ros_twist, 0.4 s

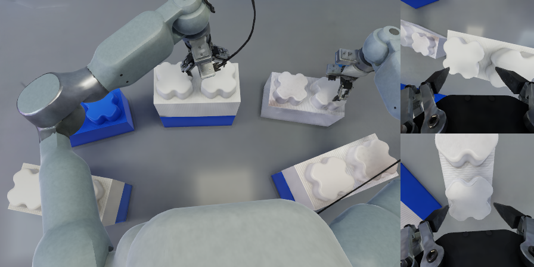R 489 -528 219, 0 0 -100, 97 -25 0, 101. L 518 -46 390, -1 -17 -98, -15 97 -17, 101. Camera 109 18 1205, 25 -2 -97, -9 -100 0

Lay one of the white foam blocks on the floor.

right_twist: {linear: {x: 0.000, y: 0.000, z: 0.000}, angular: {x: 0.00, y: 0.00, z: 0.00}}
right_gripper: {position: 0.101}
left_twist: {linear: {x: -0.006, y: -0.084, z: -0.040}, angular: {x: 0.32, y: -0.04, z: -0.45}}
left_gripper: {position: 0.101}
